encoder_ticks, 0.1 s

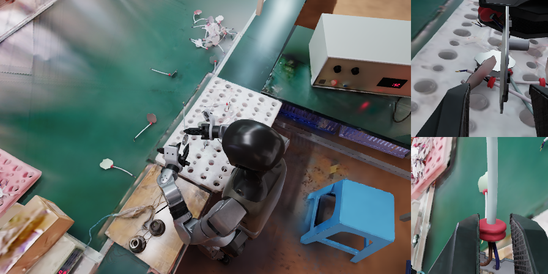R joints -10 -12 -7 -35 91 40 -35, 315 -79 161, 88 43 -21, 8 -57 -82, 12. L joints -30 24 -13 -13 -28 37 -45, 295 -32 142, 31 -94 -15, -93 -33 16, 27. Camera -50 303 983, 30 -42 -86, -81 -58 0
1937,1911,1972,1646,3080,2500,1647,12,1710,2315,1898,1906,1732,2466,1536,27

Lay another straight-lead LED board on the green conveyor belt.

1937,1911,1972,1646,3080,2500,1647,6,1704,2313,1894,1915,1734,2462,1534,23
